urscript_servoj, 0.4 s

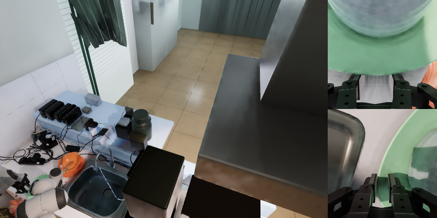R joints 37 36 16 -114 26 162 143, 385 293 41, -5 39 -92, -30 87 38, 15. L joints 20 11 23 -151 -40 152 98, 293 513 30, 12 -21 -97, -90 -44 -1, 32. Camera 64 -785 1512, 70 28 -66, 37 -93 0
servoj([0.6518, 0.6215, 0.2860, -1.9882, 0.4455, 2.8309, 2.4931]) # right
rq_move(211) # right
servoj([0.3545, 0.1839, 0.3965, -2.6429, -0.6896, 2.6553, 1.7109]) # left
rq_move(158) # left

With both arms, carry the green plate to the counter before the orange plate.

servoj([0.6849, 0.6660, 0.2968, -1.9444, 0.4444, 2.8449, 2.5053]) # right
rq_move(255) # right
servoj([0.3385, 0.2311, 0.3476, -2.6133, -0.7404, 2.6203, 1.7111]) # left
